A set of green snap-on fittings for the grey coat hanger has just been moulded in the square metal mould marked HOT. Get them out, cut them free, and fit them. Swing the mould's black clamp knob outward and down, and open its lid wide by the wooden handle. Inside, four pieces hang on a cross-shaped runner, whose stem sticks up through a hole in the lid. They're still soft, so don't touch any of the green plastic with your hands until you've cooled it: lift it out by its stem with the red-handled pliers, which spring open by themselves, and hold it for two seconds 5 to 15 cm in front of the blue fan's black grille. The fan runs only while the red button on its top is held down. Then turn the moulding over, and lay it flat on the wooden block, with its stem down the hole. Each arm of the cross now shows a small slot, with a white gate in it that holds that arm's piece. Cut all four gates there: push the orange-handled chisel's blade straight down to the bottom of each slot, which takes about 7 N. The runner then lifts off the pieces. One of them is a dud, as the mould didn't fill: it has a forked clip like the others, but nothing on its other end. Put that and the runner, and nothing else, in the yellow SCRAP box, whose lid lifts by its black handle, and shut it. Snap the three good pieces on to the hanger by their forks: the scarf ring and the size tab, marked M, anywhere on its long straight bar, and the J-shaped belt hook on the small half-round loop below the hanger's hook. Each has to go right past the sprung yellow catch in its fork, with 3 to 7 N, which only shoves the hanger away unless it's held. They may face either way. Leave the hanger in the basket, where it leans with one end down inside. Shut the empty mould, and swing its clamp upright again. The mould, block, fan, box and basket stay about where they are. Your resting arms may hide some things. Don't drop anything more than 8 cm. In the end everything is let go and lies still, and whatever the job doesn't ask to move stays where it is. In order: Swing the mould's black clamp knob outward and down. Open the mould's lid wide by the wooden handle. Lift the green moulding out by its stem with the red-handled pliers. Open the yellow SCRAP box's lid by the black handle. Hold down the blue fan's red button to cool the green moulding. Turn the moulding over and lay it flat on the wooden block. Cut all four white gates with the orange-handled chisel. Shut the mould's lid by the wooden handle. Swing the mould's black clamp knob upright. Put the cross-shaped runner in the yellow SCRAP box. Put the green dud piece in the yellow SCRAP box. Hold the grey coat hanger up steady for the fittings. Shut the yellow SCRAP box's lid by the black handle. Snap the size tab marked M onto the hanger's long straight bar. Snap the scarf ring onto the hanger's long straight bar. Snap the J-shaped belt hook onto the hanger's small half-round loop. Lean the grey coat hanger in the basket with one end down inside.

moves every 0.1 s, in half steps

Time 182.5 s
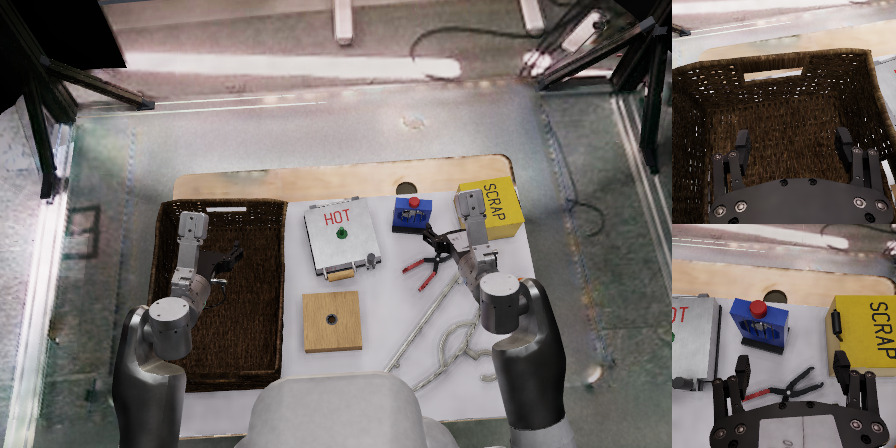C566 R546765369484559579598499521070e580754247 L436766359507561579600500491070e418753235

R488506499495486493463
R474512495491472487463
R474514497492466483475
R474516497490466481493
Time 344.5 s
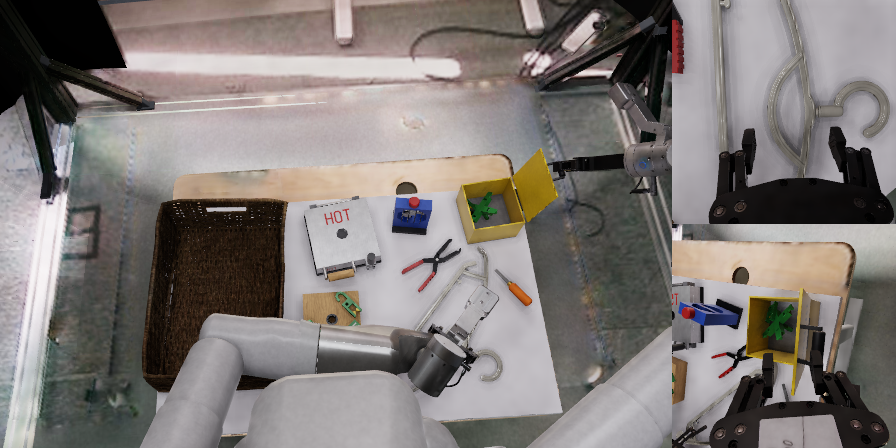C566 R601754393448577536585546525030e609688296 L550794319528589536579500439061e453728301

R514510501499512508500
R514512499499512506500
R516512498497510506500
R512510497497510506500
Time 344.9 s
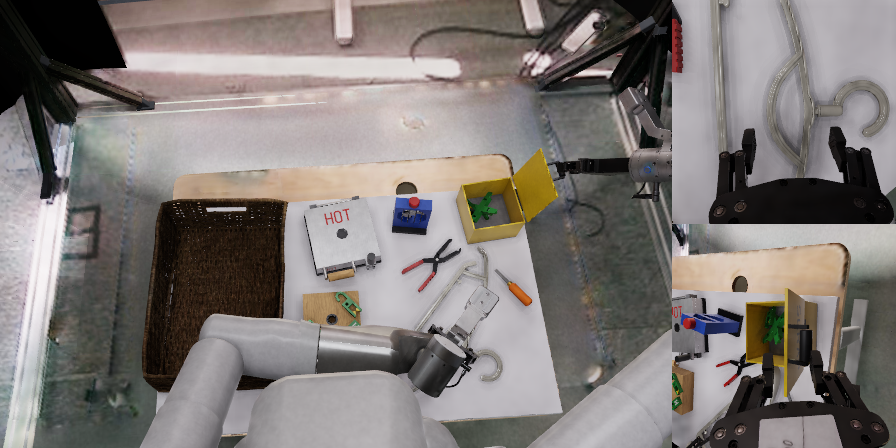C566 R603756393447575540585550519030e610690295 L550794319528589536579500439061e453728300

R512512499499510506500
R508508499499506506500
R508506499
hold
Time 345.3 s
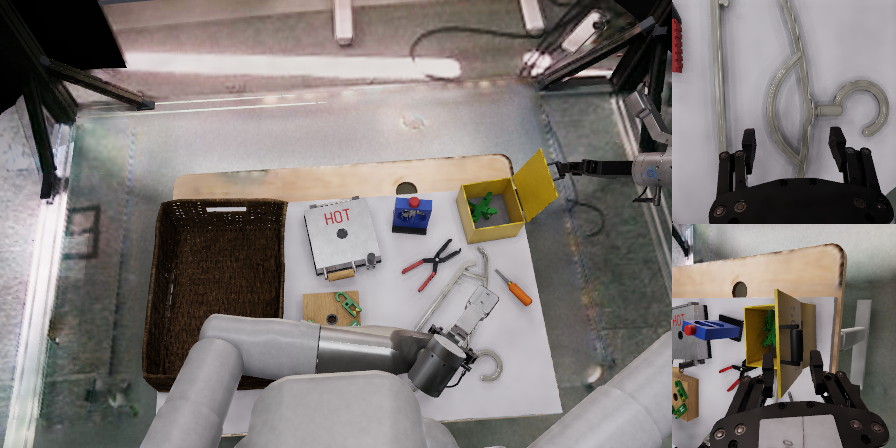C566 R605757393446573542584553515030e610691295 L550794318528589536579500439061e453728300

hold
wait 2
R498508502 L500522502
R495512506 L500538502
R493512505 L496546500
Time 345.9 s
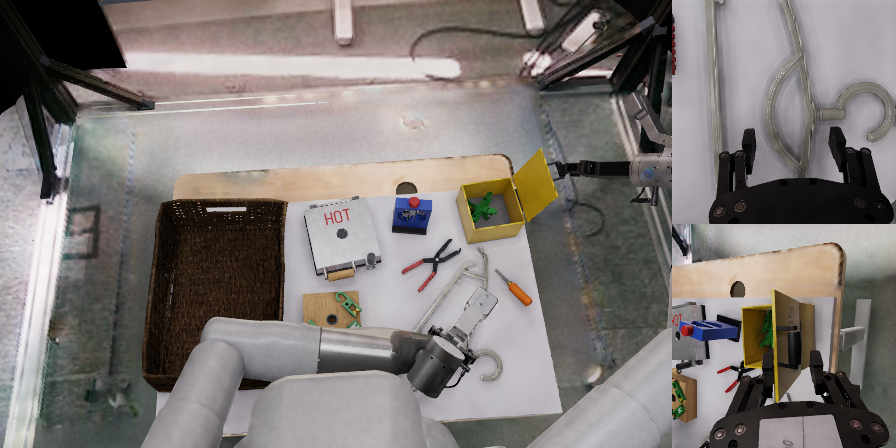C566 R604759394447574541584552515030e609692296 L550798319529589537579500439061e453729299

R494506503 L498530498e502524482
R495508506 L498524498
R493512507 L500522500
R491512507500502500500 L498522502
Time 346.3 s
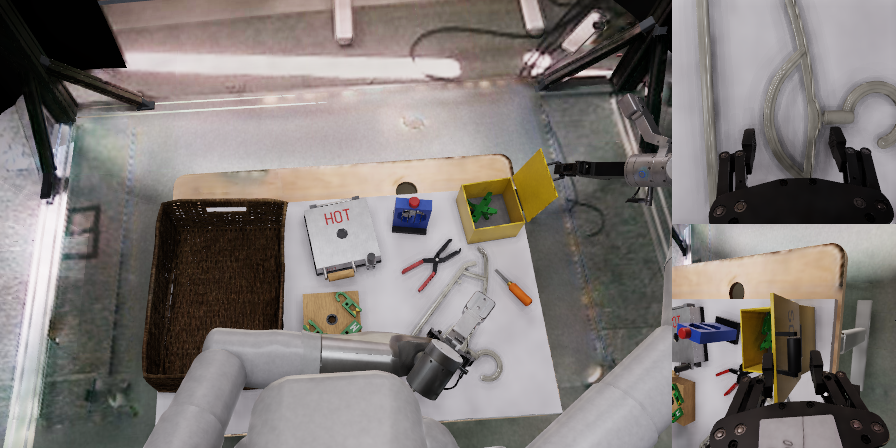C566 R604761395447574542584552514030e608693297 L550803319528589536579500439061e453733296

R496506504 L498516498
R494506503 L498512500
R498508504 L498514500
R495508506 L498516500
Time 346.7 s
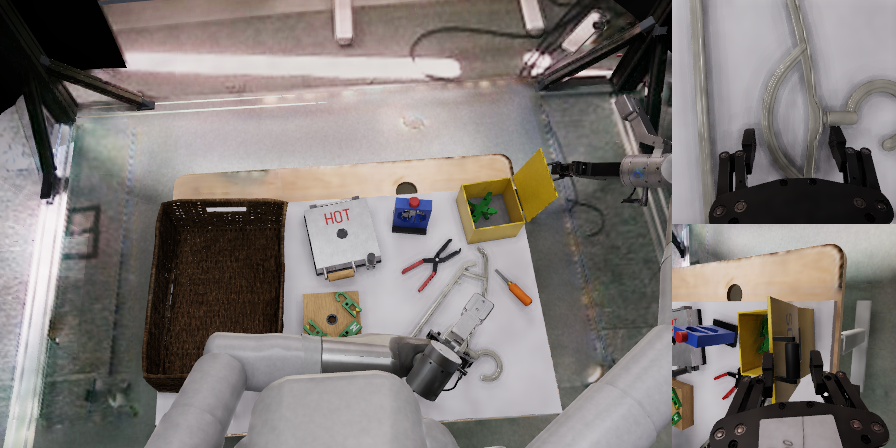C566 R603763396447574542584552514030e608694297 L550806319528589536579500439061e453734295

R493508505 L498518500
R496506504 L498514500
L498506500
hold
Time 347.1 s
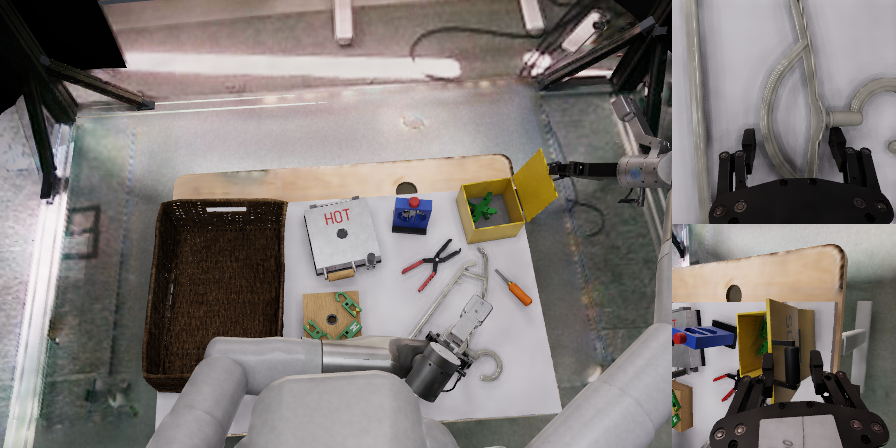C566 R602764396447574542584552514030e607695298 L550808319528589536579500439061e454735294

hold
hold
R500498502502500500470 L498500500500500500460
R500500500500500500470 L498500500500500500460
R500500498500500500482 L500500500500500500460
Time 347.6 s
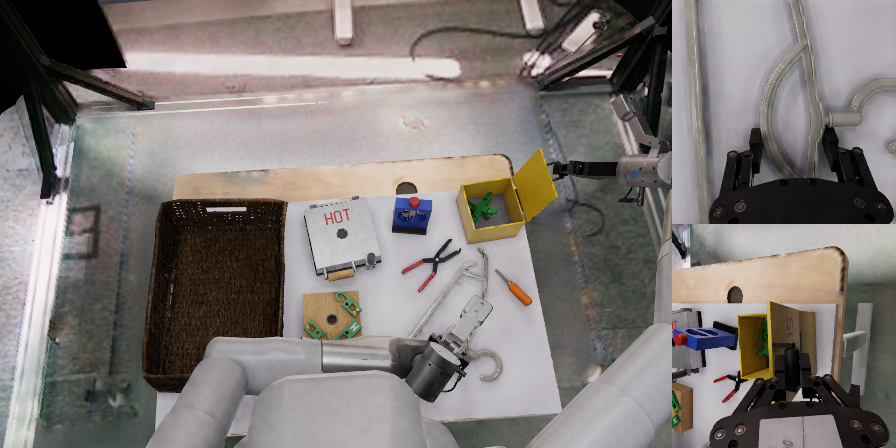C566 R602764396447573542584552514011e607695298 L550808319528589536579499439050e453735294

R502500498500500500490 L500500502500500500460
R502502498500500500490 L500500502500500500460
R502502498500500500490
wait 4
R490496499500500496490 L498486500
R480490498501500494490 L498468500
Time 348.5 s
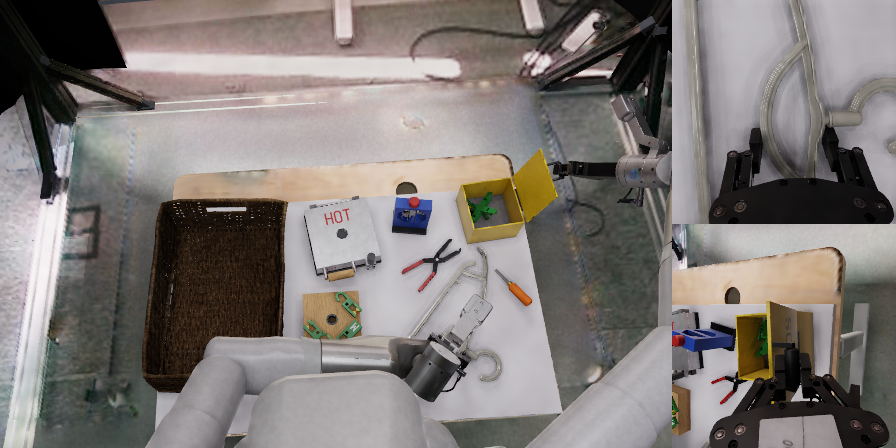C566 R602763396449574543585551514011e609694296 L550806318528589536579500439050e453735294

R462484494501500492490 L504456498
R452484493501500490490 L506452497e502502498
R441486490501496488490 L491448507506514499490e473494509
R437488488503496486490 L477446514513526495490
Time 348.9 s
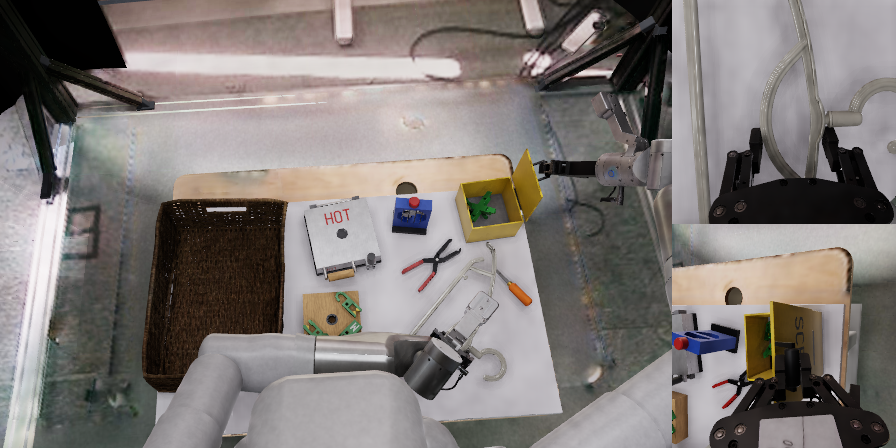C566 R593761395456578544589543514011e613692290 L549797319531588536575501434050e450734296

R429496487504498484490 L461452524518532496490
R427504485502498484490 L462456522518534498490
R425514485502496482490 L464458519516534498490
R427522485502496482490 L464456519518534498490
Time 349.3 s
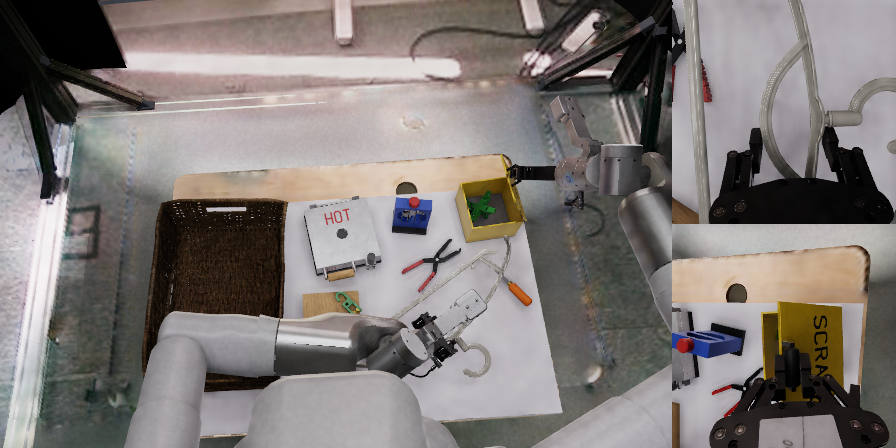C566 R581762394465582546594532514011e615692287 L543789322542583537559506420050e437727302

R455516490501498488490 L475474514512520499490
R457524490501498488490 L475474512510520499490e457476508
R447534489502500484490 L473466511514530497490e443464509
R455528490501498490490 L475474514510518499490
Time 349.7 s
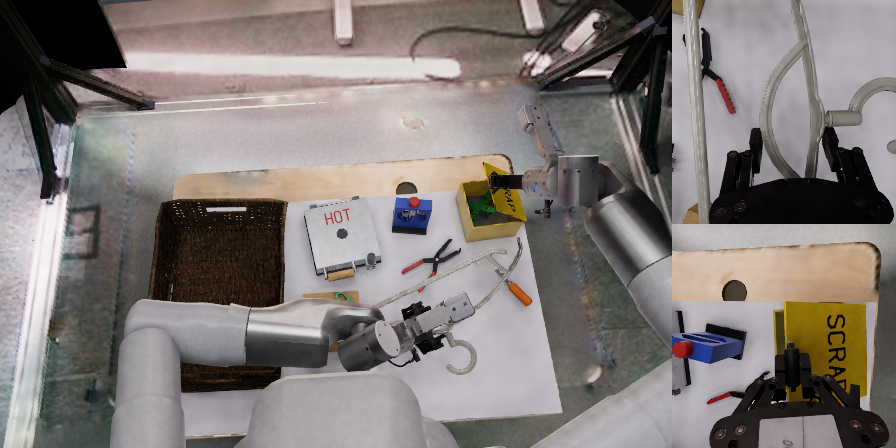C566 R570767392474584547597521515011e614694289 L538782325551578536542514410050e426719304

R461532490501496490490 L471474513510520499490
R459542492502498484490 L469466509514532497490
R453552489502498482490 L450460519518534498490
R459552490502498484490 L446458515518534496490
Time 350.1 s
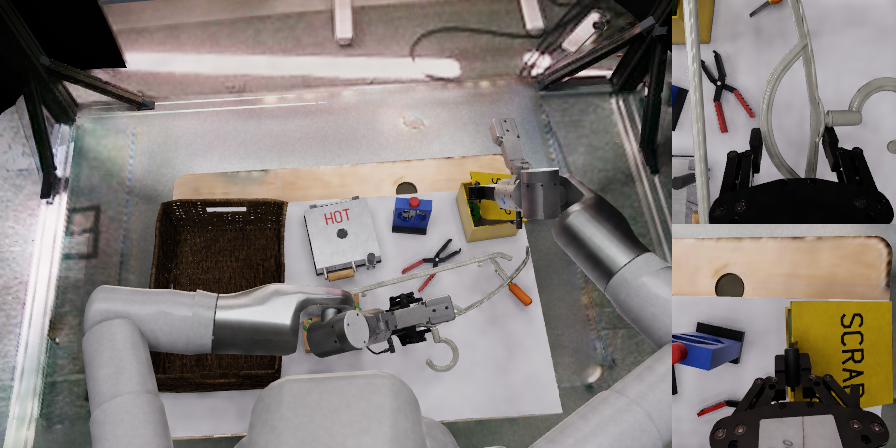C566 R564775391484586549598510515011e611697292 L531775327561573531521523405050e415708305

R469548491499498488490 L439460512517532496490
R475544492499498488490 L433462508514532497490
R484526494501498492490e489522507 L453476505510520499490
R488520497e492518503 L453480505508516497490e451472471
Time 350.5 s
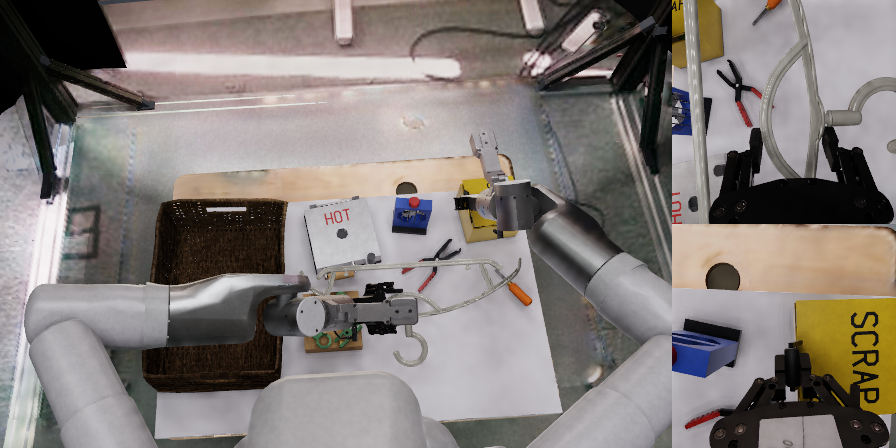C566 R560783390489586549599503516011e608700295 L521768328568569525503531405050e401696301

R490518497500500496490 L444476495509524495490e438470458
R490518499 L440478502508520497490
R492510499 L440478498508518497490
R496502500 L435478492509520495490
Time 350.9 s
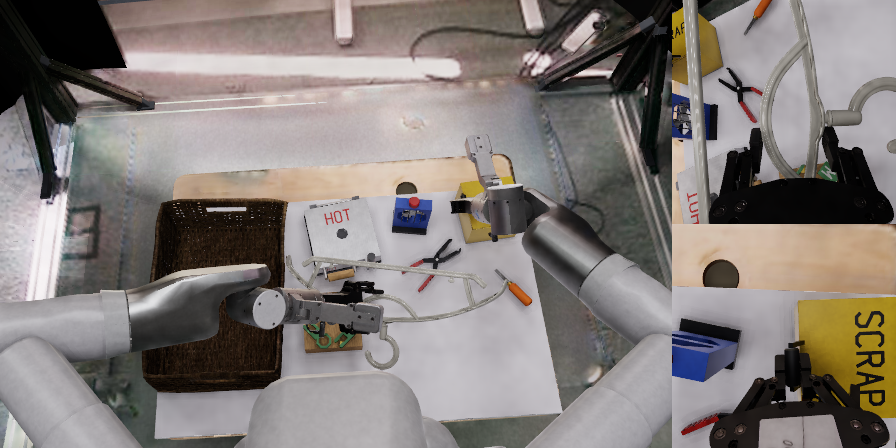C566 R559785390491586550599501515011e607702296 L510763327574565517488537408050e391690293

L426480495507518495490
L452488499504510496490
L452490497504508498490
L441486486502514496490
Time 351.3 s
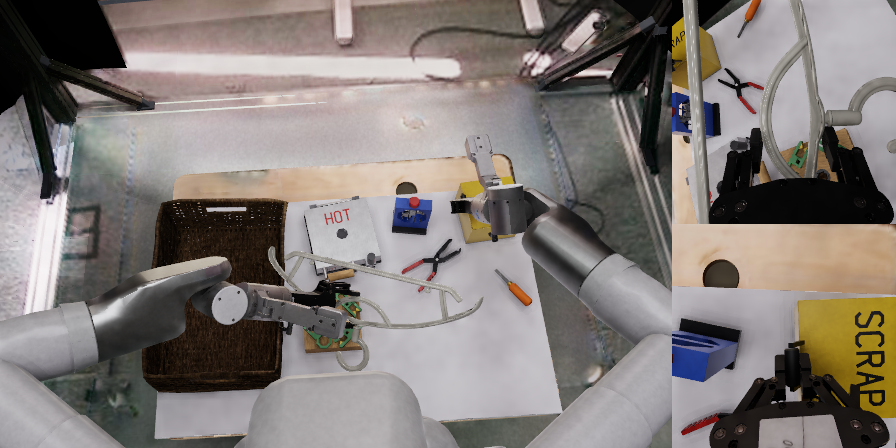C566 R559785390491586550599501515011e607702296 L498760325577562511480540411050e383687284

L427484489503514494490e458500434
L450490497504508496490e472506453
L450492495502506496490
L441490482501512494490
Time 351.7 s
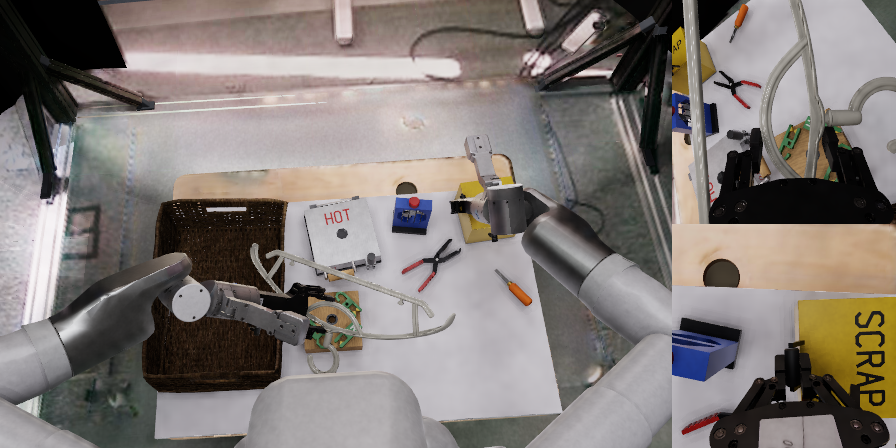C566 R559785390491586549599501516011e607702296 L487758322580560504473543414050e377687274

L427490489502510496490
L450494495502506498490
L452492495502506496490
L439490486503512494490
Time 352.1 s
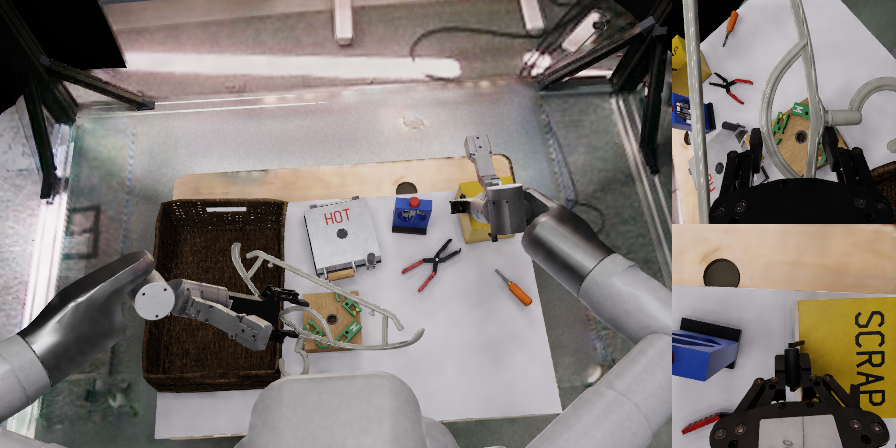C566 R559785390491587549599501516011e607702296 L475756319582557499468545417050e374686265

L427492487502510496490
L450494493502506498490
L452492493502508496490
L441490486503512494490
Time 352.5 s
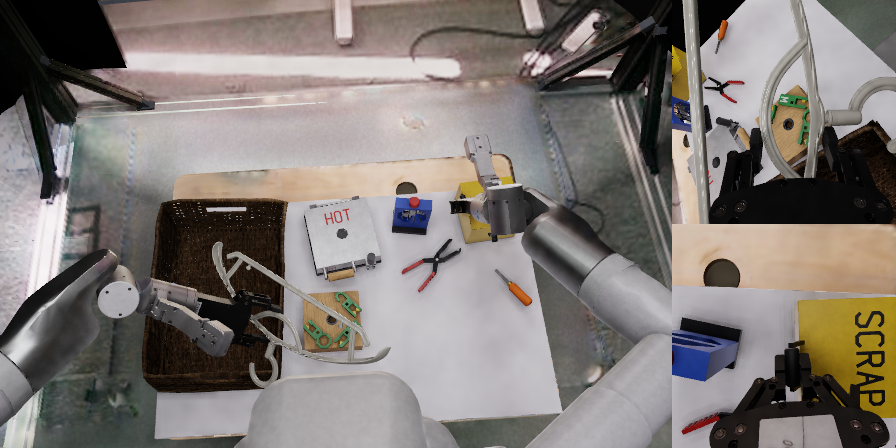C566 R559785390491587549599501516011e607702296 L464755317583555493462547420050e372686259

L431492489500508496490
L450494493500506498490
L460494494502506496490
L465494493502506496490e498508484
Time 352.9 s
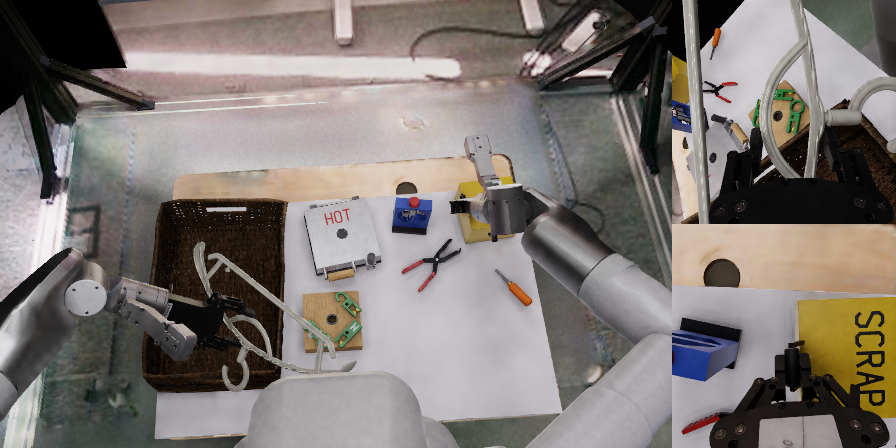C566 R559785390491587549599501516011e607702296 L453753314584553489459549423050e371686255

L464496495500504498490
L474494495500504498490
L478496496
L482496496500502498490
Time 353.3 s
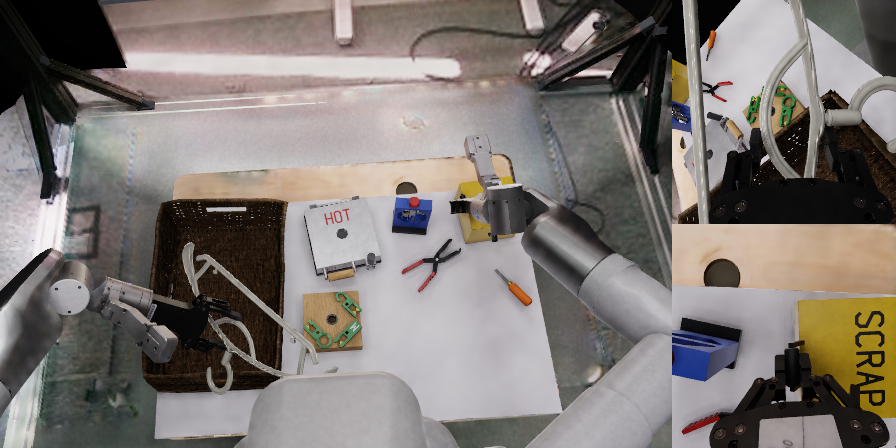C566 R559785390491587549599501516011e607702296 L448753313584553487457549424050e371687253

L484496496502504496490
L486498497
L486498497
L486498497500502498490
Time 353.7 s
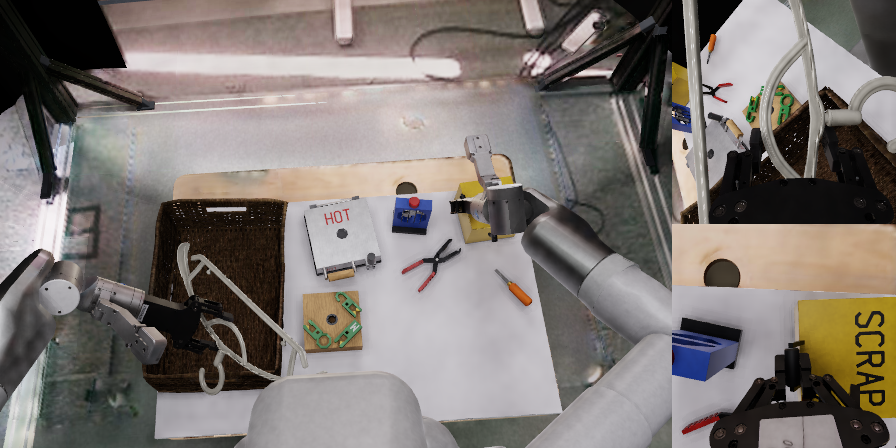C566 R559785390491587549599501516011e607702296 L445752313584552485456551426050e370687252

L492498497
hold
hold
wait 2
R500500500500500500528
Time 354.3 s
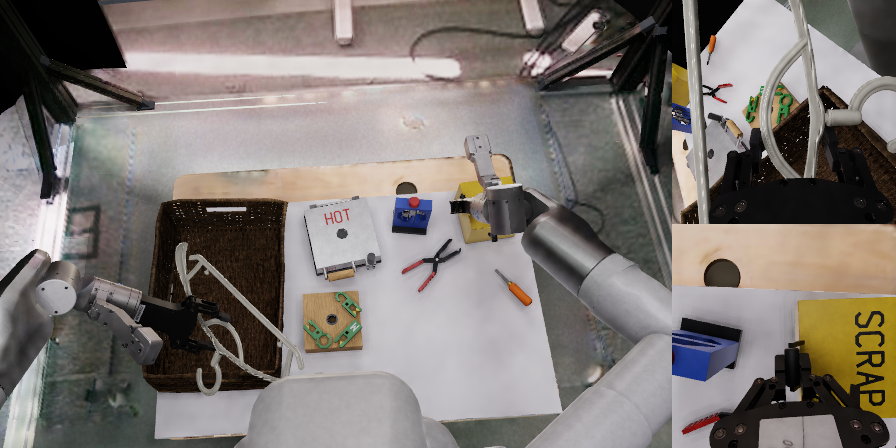C566 R559785390491587549599501516013e607702296 L444752312585551485456551426050e370687252

R500500500500500500528
R500500500500500500522
R500500500500500500506
hold
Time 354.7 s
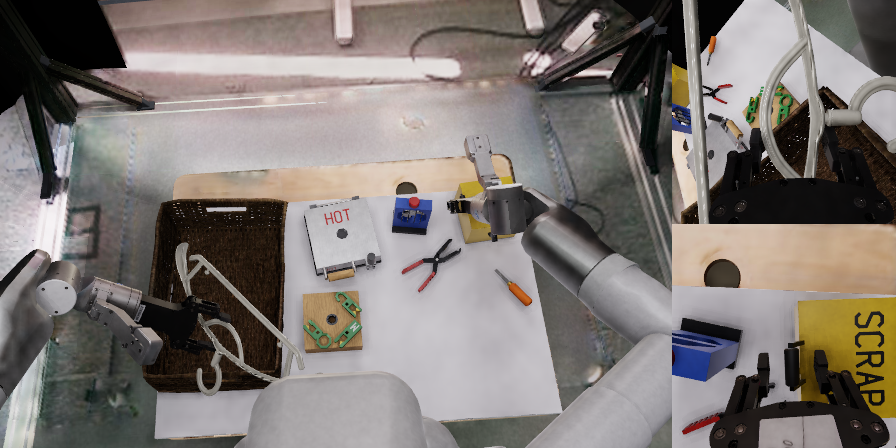C566 R559785390491586549599501516038e608701296 L444752312585551485456551426050e370687252

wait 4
R500478500
R500454498
R489458487502486500500
R478476474502470502500
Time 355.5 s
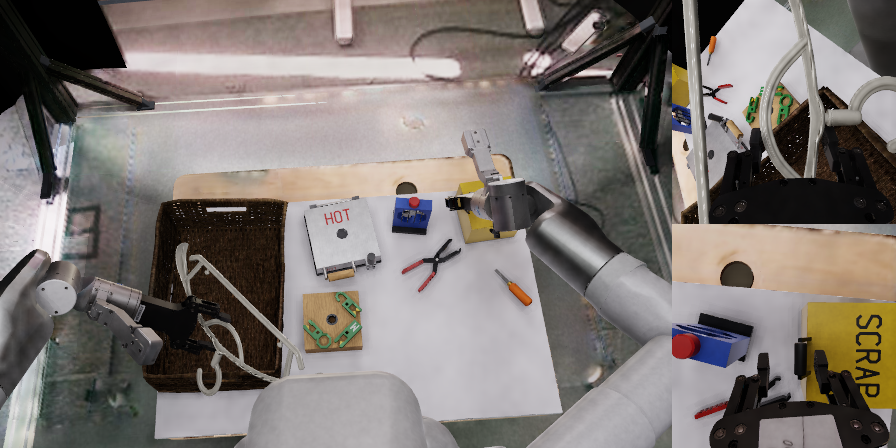C566 R556779388486586549597502524038e609699294 L444752312585551485456551426050e370687252

R473496463500466502500
R476506461502466502500
R472512459502464502500
R474512459500466502500
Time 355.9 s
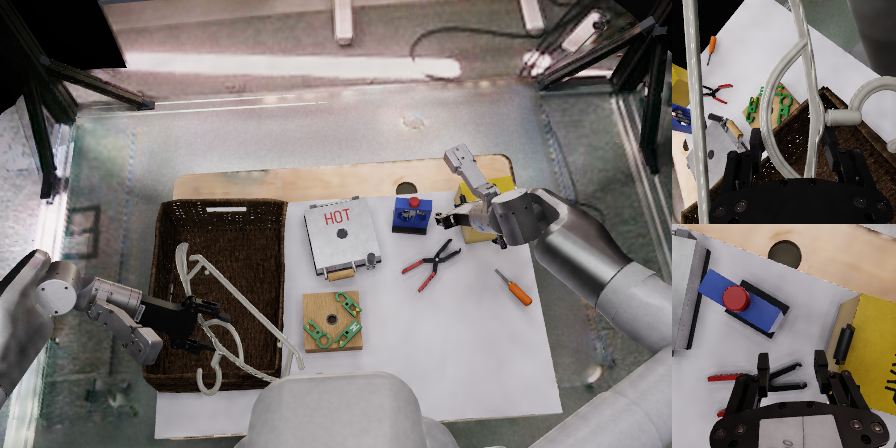C566 R549779381473585545589503546038e612698291 L444752312585551485456551426050e370687252

R472510461500466502500
R471510463502464502500
R472510461502464502500
R472510461500466502500e505506492
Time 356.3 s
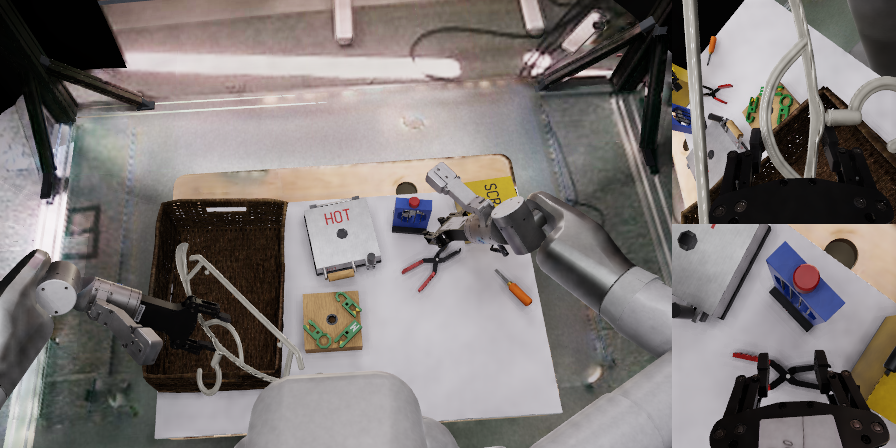C566 R541781372459584535570505571038e613696290 L444752312585551485456551426050e370687252

R472510461500466504500e503508494
R470512461502466504500
R474514461502466502500
R472512461500464502500
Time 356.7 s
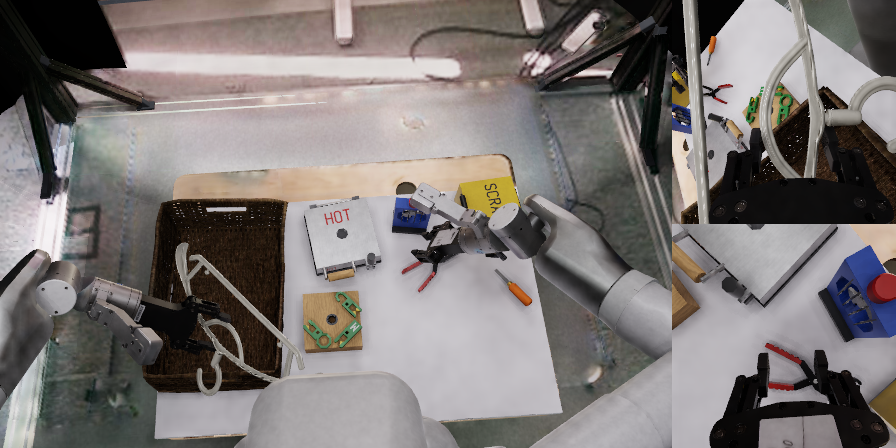C566 R534783364448582524549506587038e613697290 L444752312585551485456551426050e370687252

R469510463500464502500
R471512465502464502500
R469512465502464502500
R469512465502466502500
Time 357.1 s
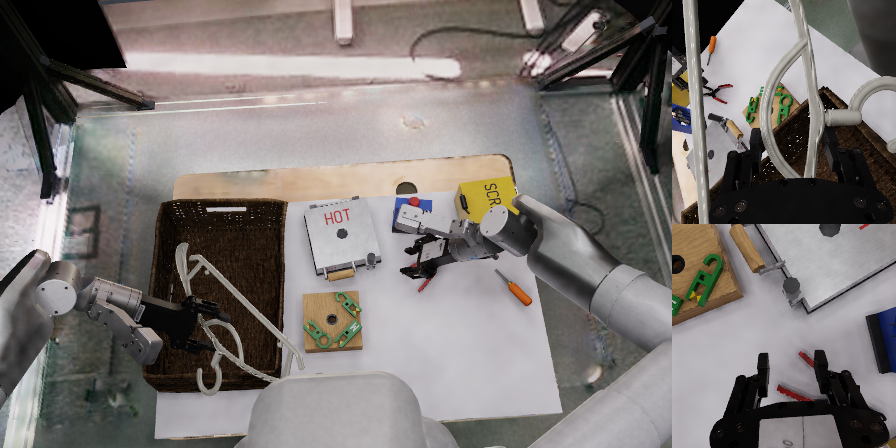C566 R527784355442581509523506597038e611697293 L444752312585551485456551426050e370687252

R469510465502464502500
R471512463500464502500
R469510465502464502500
R469512465502464502500e480516518
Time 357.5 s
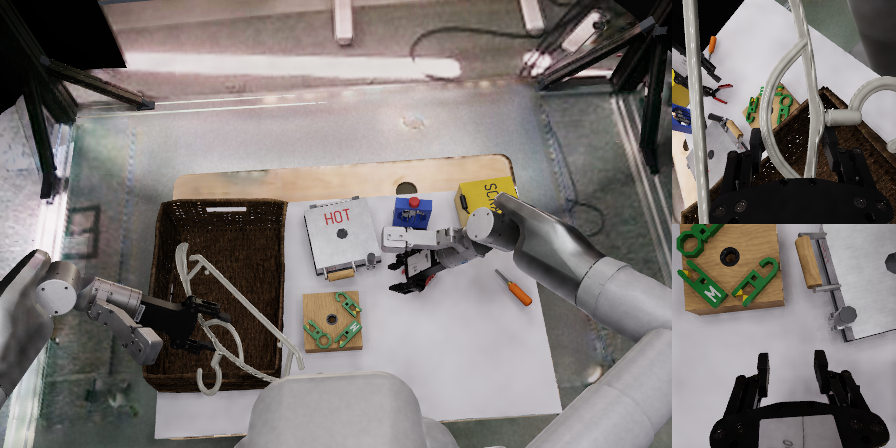C566 R520786347440580494496505600038e607698297 L444752312585551485456551426050e370687252

R469512463502464504500e478518520
R465512462500466504500
R467514463500466502500
R467512463502464502500
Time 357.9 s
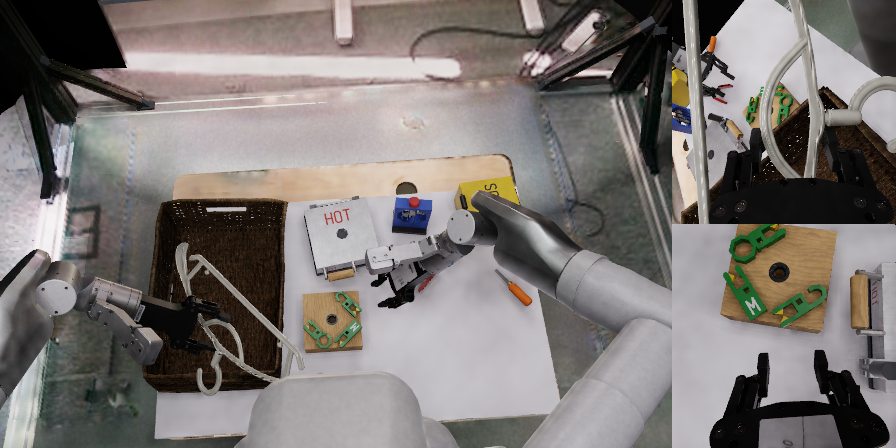C566 R513788339441578479470503595038e602701302 L444752312585551485456551426050e370687252

R469512463502464502500
R469512465502464502500
R482508480500480502500
R484506482500482502500
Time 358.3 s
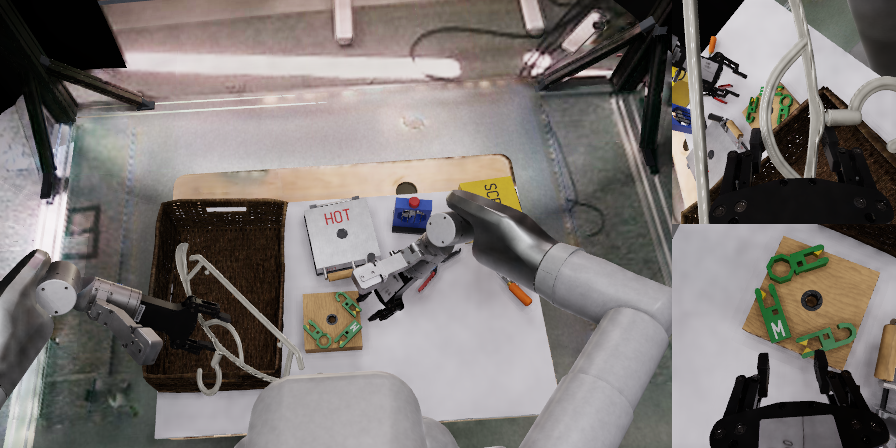C566 R507789333445577468452502588038e596702306 L444752312585551485456551426050e370687252

R484508478500478502500
R480510476500478500500
R491508487500488500500
R493506489500490500500
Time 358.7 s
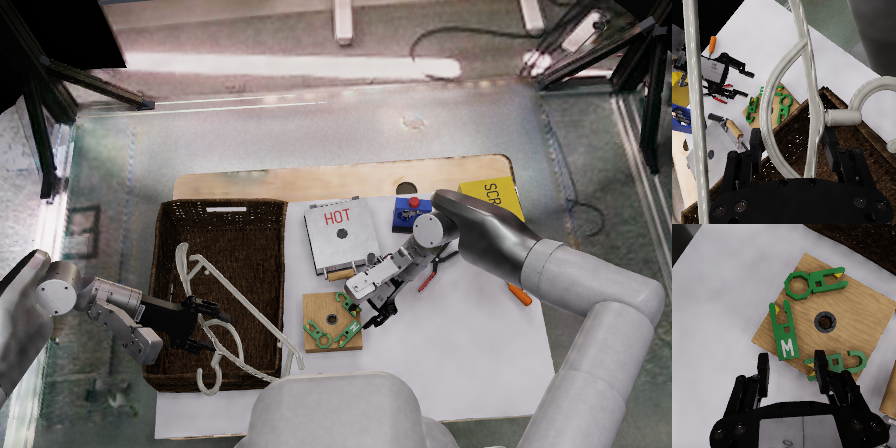C566 R504790329449576460440501580038e592703309 L444752312585551485456551426050e370687252

R493508489502490500500
R489506489502488500500
R493506489500490500500
R493506489500490500500
